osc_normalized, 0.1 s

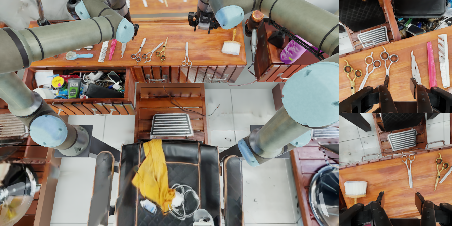R 475 -142 215, 17 -2 -98, 17 99 1, 59. L 506 214 137, 7 0 -100, 27 96 2, 41. Camera -174 -4 950, 32 1 -95, 1 -100 -1

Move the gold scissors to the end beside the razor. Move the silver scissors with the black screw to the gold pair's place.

[0.038, 0.145, -0.079, 0.008, 0.038, -0.016, 0.15, 0.022, -0.051, -0.129, 0.000, 0.028, -0.022, 0.29]
